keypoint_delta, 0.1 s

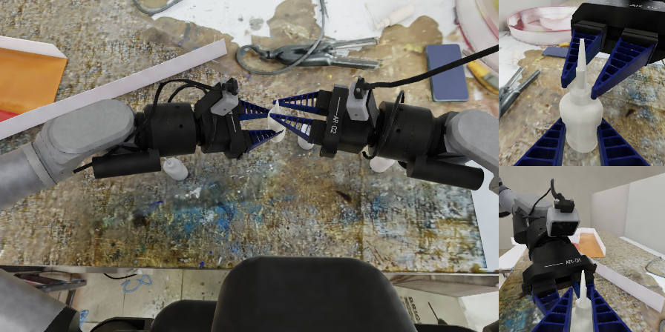R 12 492 238, -97 -3 24, 24 -1 97, 22. L 11 550 239, 93 31 20, 22 -4 -97, 33. Camera 725, -7 96 27, 100 7 0

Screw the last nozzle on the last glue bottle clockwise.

R503500504500500470487500463 L497500505494501499514499435
